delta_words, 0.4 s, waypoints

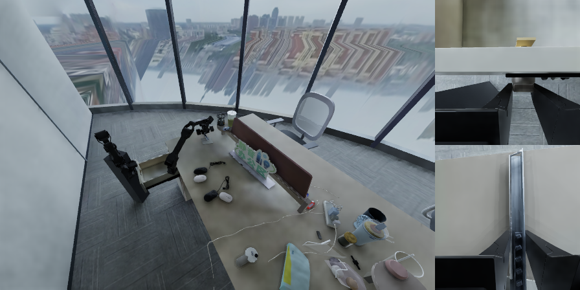R -144 968 1298, -18 90 39, 91 0 40, 14. L -783 1133 889, 33 92 22, 51 3 -86, 18. Camera 991, 0 66 75, 100 0 0

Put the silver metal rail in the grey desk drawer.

R left 22 up 57 near 39 tipaway 0 close 3 L close 5
